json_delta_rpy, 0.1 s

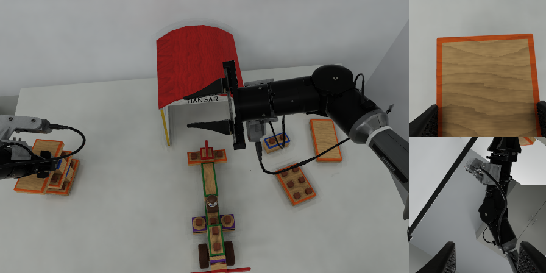R 344 18 325, 9 97 -21, -83 -4 -56, 44. L 382 365 130, 45 -12 -88, -22 -98 3, 63. Camera 31 36 772, 50 -6 -86, -11 -99 0

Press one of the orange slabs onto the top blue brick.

{"right": {"grip": 0.48}, "left": {"position": {"x": -0.1, "y": -0.1, "z": -1.9}, "grip": 0.24}}
